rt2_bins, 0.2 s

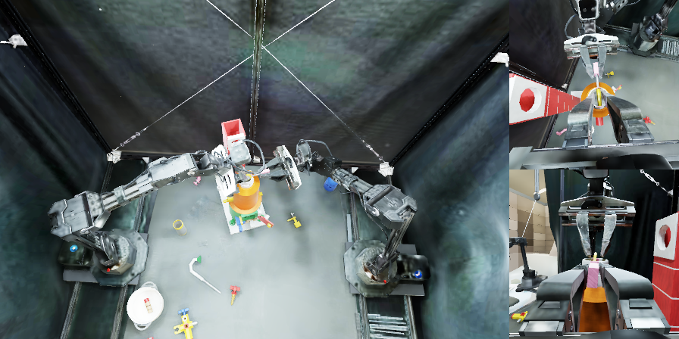R 226 -37 331, -37 87 32, 92 38 3, 10. L 207 16 351, 24 -67 -70, -94 -33 -1, 14. Camera -207 7 1226, 44 -2 -90, 4 -100 4

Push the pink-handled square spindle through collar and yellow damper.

0 128 128 128 128 128 128 218 128 128 128 128 128 128 202
